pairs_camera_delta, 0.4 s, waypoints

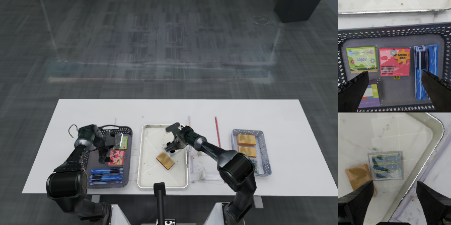R 49 173 1008, -8 36 93, 88 -42 24, 77. L -288 198 964, 17 54 83, -2 84 -54, 89. Camera 1031, -1 -54 -84

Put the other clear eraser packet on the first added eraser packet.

R: position x=-26 y=-3 z=+9 rotation rx=+1.4 ry=-1.7 rz=-0.8 grip=+1 | L: position x=+0 y=+0 z=+0 rotation rx=+0.0 ry=+0.1 rz=+0.3 grip=-1
